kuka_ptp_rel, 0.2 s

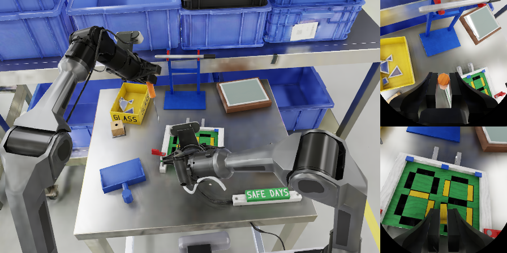R joints 63 108 -68 -59 54 96, 323 -23 52, 71 -11 -70, 0 -99 16, 9. L joints -15 114 -116 -20 66 10, 475 93 190, 39 -44 -81, -44 -86 26, 16. Camera -196 19 736, 67 -4 -75, -7 -100 -2

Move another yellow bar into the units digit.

R: PTP_REL {A1 -0.08, A2 -0.16, A3 0.44, A4 -0.15, A5 -0.43, A6 4.92}
R: GRIP(0.0)
L: GRIP(0.0)
